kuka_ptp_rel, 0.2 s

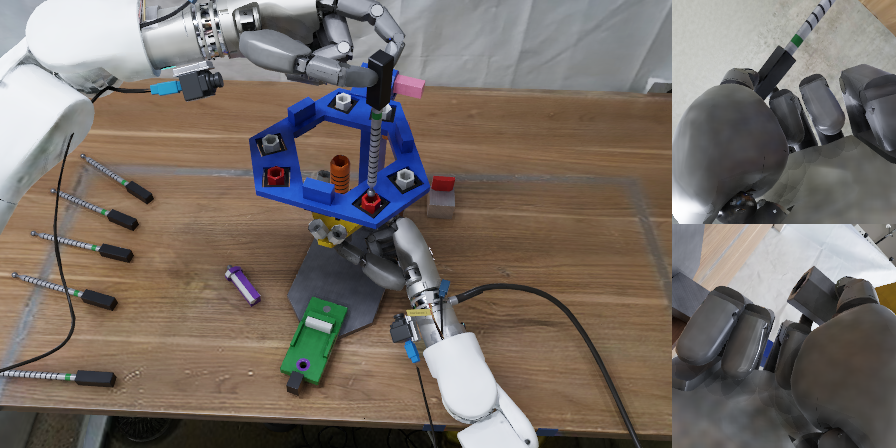R joints -60 -15 -24 -84 -5 29 -9, 531 29 163, 27 96 1, -96 27 0, 32, tips -31 -146 235, -28 -188 237, -7 -141 131, 15 -145 126, 32 -144 124. L joints 14 44 27 -104 -44 3 -48, 447 -9 507, -57 -77 -28, 80 -60 2, 15, tips -46 149 235, -45 171 235, -18 134 146, 1 139 144, 16 150 121. Camera 2 10 853, 61 3 -79, 5 -100 1

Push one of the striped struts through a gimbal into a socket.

R: GRIP(0.0)
L: PTP_REL {A1 0.46, A2 -0.03, A3 0.25, A4 0.14, A5 0.32, A6 -0.75, A7 0.05}
L: GRIP(0.0)
